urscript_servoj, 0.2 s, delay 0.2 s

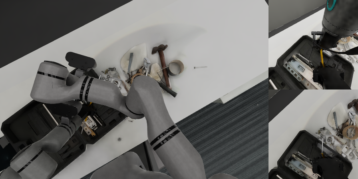R joints 78 111 -103 -51 -131 -100 270, 374 -52 102, 0 0 -100, -70 -72 0, 9. L joints -54 -103 127 105 136 85 -218, 320 0 99, 28 -28 -92, -70 -72 0, 8. Camera 246 -192 706, 6 -5 -100, -49 -87 1
servoj([1.3571, 1.9411, -1.7988, -0.8925, -2.2801, -1.7453, 4.7124]) # right
rq_move(219) # right
servoj([-0.9499, -1.7980, 2.2210, 1.8297, 2.3731, 1.4856, -3.8034]) # left
rq_move(221) # left

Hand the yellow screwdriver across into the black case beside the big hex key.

servoj([1.3604, 1.9417, -1.8003, -0.8984, -2.2850, -1.7449, 4.7190]) # right
rq_move(136) # right
rq_move(255) # left
